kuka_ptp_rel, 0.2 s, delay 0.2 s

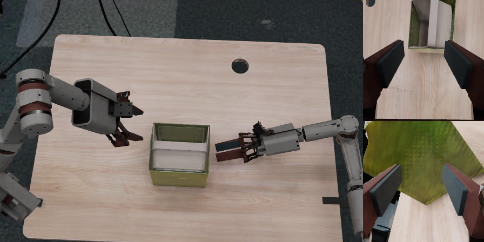R joints 129 -75 -108 -49 100 97 -50, 466 -98 81, -19 96 -20, 71 -1 -71, 49. L joints -131 -91 130 -124 -46 120 13, 451 94 273, 15 -43 -89, -99 -5 -15, 49. Camera 64 -17 1205, 39 2 -92, 4 -100 0

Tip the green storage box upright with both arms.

R: PTP_REL {A1 0.01, A2 0.02, A3 -0.05, A4 0.01, A5 0.06, A6 -0.03, A7 -0.01}
R: GRIP(50.0)
L: PTP_REL {A1 0.12, A2 -0.12, A3 -0.51, A4 0.96, A5 -0.52, A6 -0.10, A7 0.27}
L: GRIP(49.8)
